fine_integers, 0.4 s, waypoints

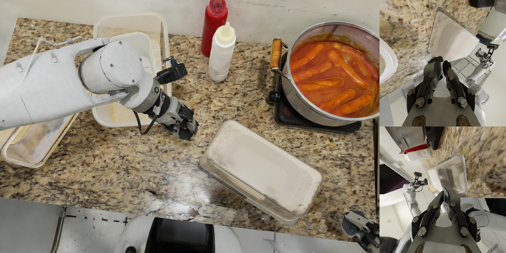R 244 -366 120, 64 62 -46, -40 -24 -88, 0. L 392 5 133, -17 -64 -75, 8 -77 64, 0. Camera 239 -9 771, 24 3 -97, 13 -99 0
24357,-36644,11965,-18602,9112,-4223,0,39212,454,13297,24342,258,-2448,0

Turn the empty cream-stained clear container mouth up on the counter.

24355,-36339,11680,-18300,9507,-3718,0,39429,-1222,12575,24097,445,-2987,0
